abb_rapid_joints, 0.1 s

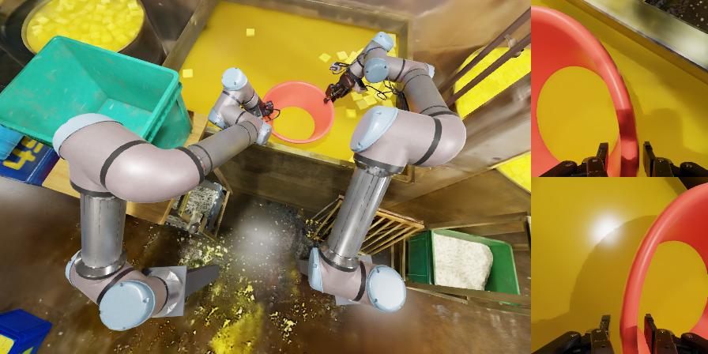R joints 72 -38 58 -97 -70 -36, 783 -368 129, -7 39 -92, -27 88 39, 38. L joints 54 -46 81 -144 -103 -53, 690 -53 128, 14 -37 -92, -24 89 -39, 39. Camera 111 -4 953, 34 -4 -94, -5 -100 3
T_ROB_R: MoveAbsJ [72.1,-38.5,57.9,-97.3,-70.0,-36.0], vmax, fine, tool0;
T_ROB_R: g_MoveTo 38.3;
T_ROB_L: MoveAbsJ [54.5,-46.2,81.4,-144.3,-102.7,-52.6], vmax, fine, tool0;
T_ROB_L: g_MoveTo 38.9;

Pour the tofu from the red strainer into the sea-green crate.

T_ROB_R: MoveAbsJ [71.5,-39.3,55.6,-94.1,-70.1,-36.6], vmax, fine, tool0;
T_ROB_R: g_MoveTo 38.5;
T_ROB_L: MoveAbsJ [54.9,-48.9,82.2,-142.3,-102.9,-52.2], vmax, fine, tool0;
